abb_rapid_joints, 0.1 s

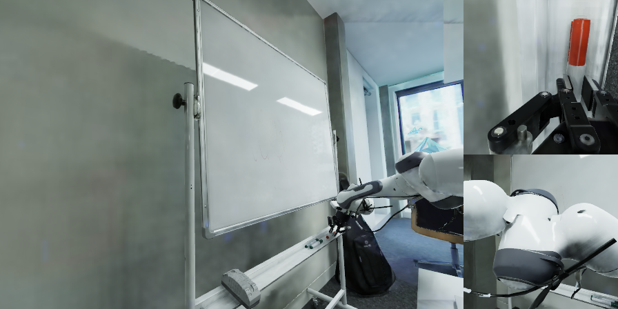R joints -82 88 55 -58 -45 142 -133, 554 -624 34, 49 -2 -87, -87 5 -49, 18. Camera 118 689 439, 70 -71 8, -71 -70 -3
MoveAbsJ [-82.4,88.0,54.5,-57.7,-44.5,141.7,-133.3], vmax, fine, tool0;
g_MoveTo 18.3;

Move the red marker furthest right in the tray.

MoveAbsJ [-81.5,88.2,53.9,-57.0,-43.7,142.7,-133.9], vmax, fine, tool0;
g_MoveTo 0.0;
